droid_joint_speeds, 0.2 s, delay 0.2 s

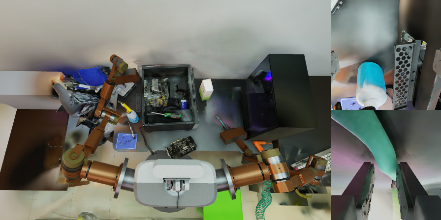R joints 91 -47 -141 -116 160 -46 79, 315 -397 20, 72 23 -66, -30 95 0, 14. L joints 31 93 -82 -78 -34 128 -47, 541 274 228, -7 -14 -99, 7 -99 14, 64. Camera -2 42 1373, 31 0 -95, 1 -100 0

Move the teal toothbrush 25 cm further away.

[0.00, 0.02, 0.01, -0.06, 0.03, -0.04, -0.01, 1.00, 0.00, 0.00, 0.00, 0.00, 0.00, 0.00, 0.00, 0.23]
